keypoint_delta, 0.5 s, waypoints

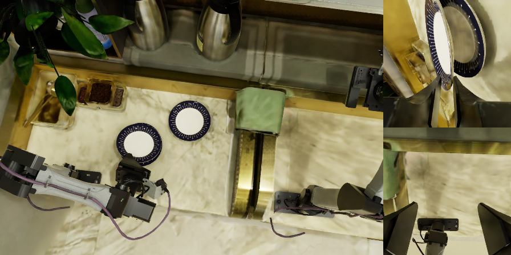R 459 788 271, 4 89 46, 99 1 -11, 87. L -200 1008 146, 21 64 74, -19 77 -61, 17. Camera 1087, 0 97 24, 100 0 0

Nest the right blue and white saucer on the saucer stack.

R500500500 L511510517480546433490547467
